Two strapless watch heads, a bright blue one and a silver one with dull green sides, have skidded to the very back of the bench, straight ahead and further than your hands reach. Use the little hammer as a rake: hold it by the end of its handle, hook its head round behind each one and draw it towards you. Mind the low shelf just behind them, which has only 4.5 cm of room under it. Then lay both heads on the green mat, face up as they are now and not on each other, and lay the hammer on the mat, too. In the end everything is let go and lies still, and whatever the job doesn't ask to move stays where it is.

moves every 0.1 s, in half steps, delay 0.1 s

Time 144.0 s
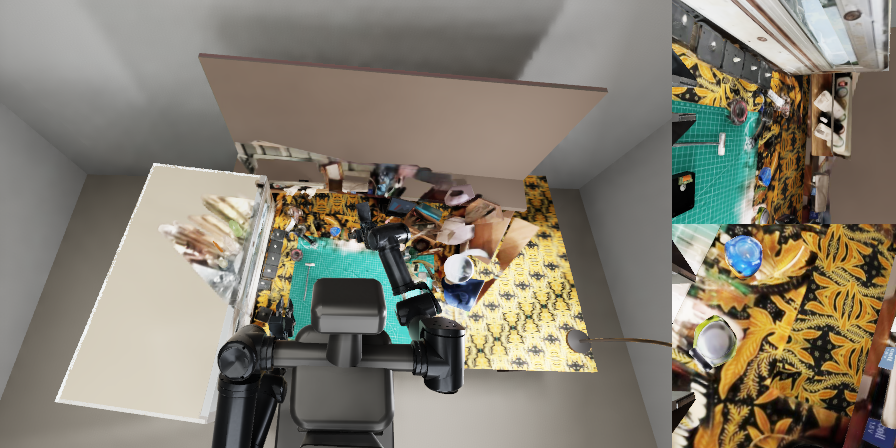C566 R530833393489589543597501524079e564768300 L458815316503537593600500497020e442742199

R498512509
R498510511498500498500e515484523
R496510509e518482525
R509510512
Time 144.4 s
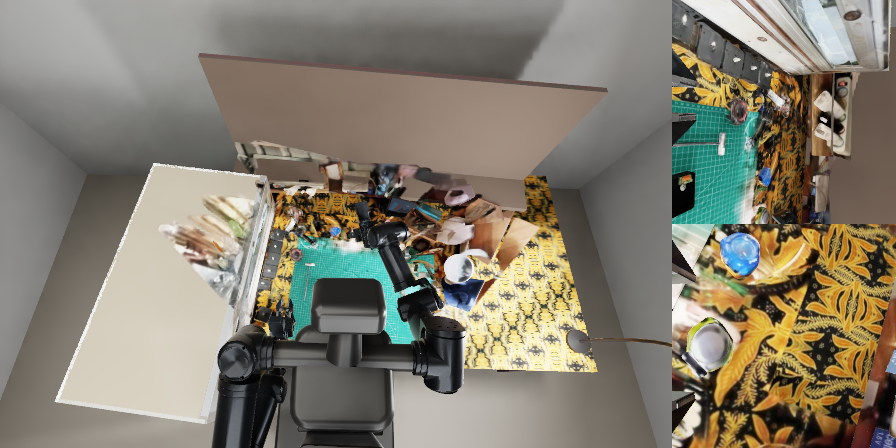C566 R529836394488590541597502524079e565767303 L458815316503537593600500497020e442742199

R506506509
R501502504
Re508494508
Re508494506
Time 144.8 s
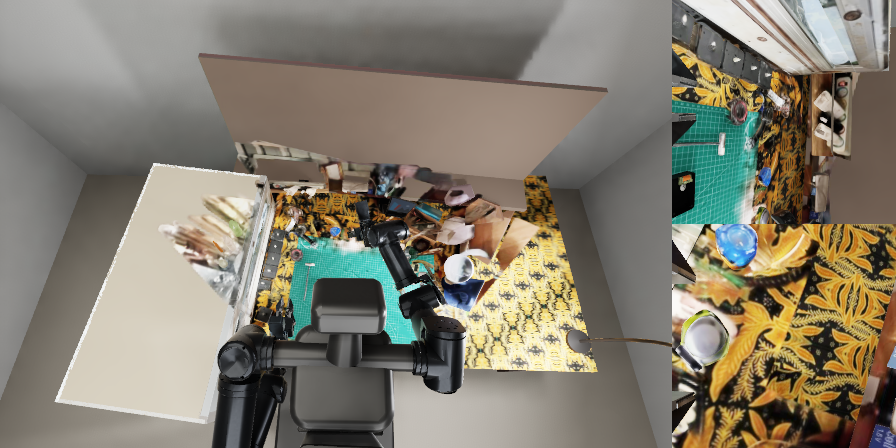C566 R529837395489590541597501524079e566765305 L458815316503537593600500497020e442742199

R507500503
hold
hold
hold
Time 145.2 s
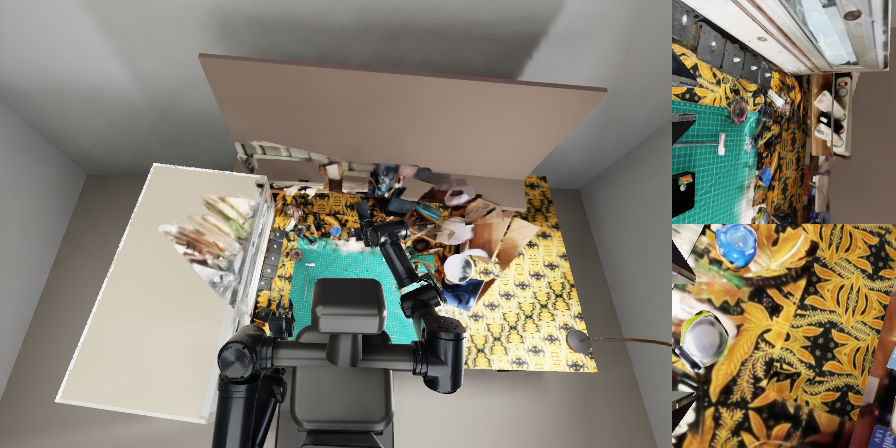C566 R530837395489590541597500524079e567764306 L458815316503537593600500497020e442742199

hold
R498502502498492498500
R499506504498482498500
R500506510497472497500
R503508514497468497500
R504506516499464496500
